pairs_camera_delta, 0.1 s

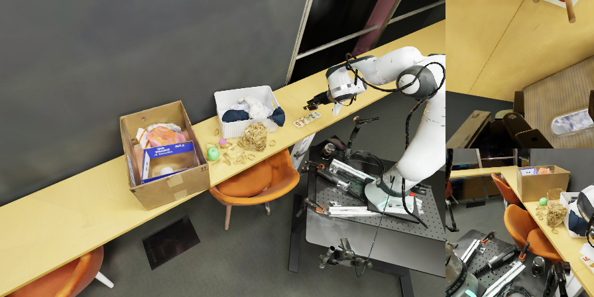R 529 -271 1426, -54 17 83, -56 67 -49, 56. Camera 1151, 0 -59 -81

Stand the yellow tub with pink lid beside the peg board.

position x=-41 y=-5 z=-62 rotation rx=-1.4 ry=+0.2 rz=-2.7 grip=-1
